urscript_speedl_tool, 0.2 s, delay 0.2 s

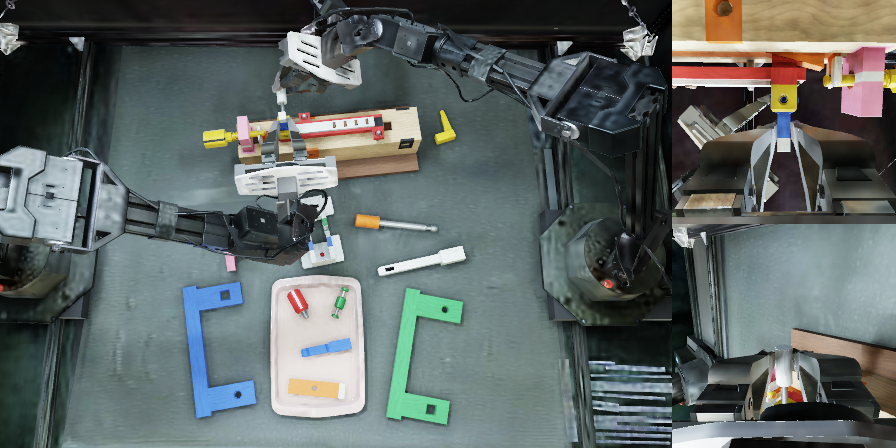R -76 877 456, -70 72 -1, 71 70 7, 14. L -72 854 380, -10 32 94, -99 1 -10, 10. Camera 993, 1 97 25, 100 -1 0

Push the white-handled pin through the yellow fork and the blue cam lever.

speedl(in_tool([-0.017, 0.000, -0.004, 0.02, 0.00, 0.04]), a=5) # right
rq_move(255) # right
speedl(in_tool([0.000, 0.000, 0.000, 0.00, 0.00, 0.00]), a=5) # left
rq_move(255) # left
